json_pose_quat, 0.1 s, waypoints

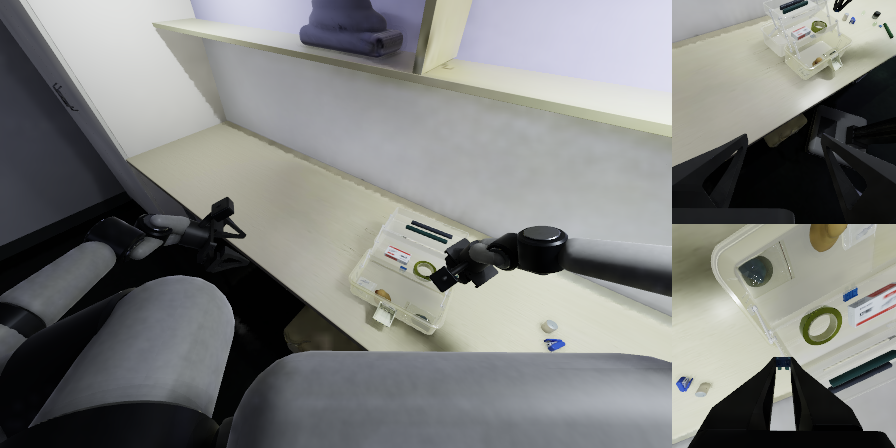R 431 -240 133, 22 4 -97, 83 52 21, 17. L 462 292 200, 22 -71 -67, -94 -33 4, 90. Base. Camera 62 58 683, 71 1 -71, 1 -100 0
{"right": {"position": [0.431, -0.240, 0.133], "rotation": [0.088, 0.486, 0.867, 0.070], "gripper": 0.017}, "left": {"position": [0.462, 0.292, 0.200], "rotation": [0.249, 0.750, -0.523, 0.319], "gripper": 0.090}, "base": [0.000, 0.000, 0.000]}

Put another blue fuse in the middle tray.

{"right": {"position": [0.436, -0.210, 0.128], "rotation": [0.074, 0.445, 0.890, 0.069], "gripper": 0.004}, "left": {"position": [0.462, 0.291, 0.201], "rotation": [0.250, 0.747, -0.526, 0.320]}}
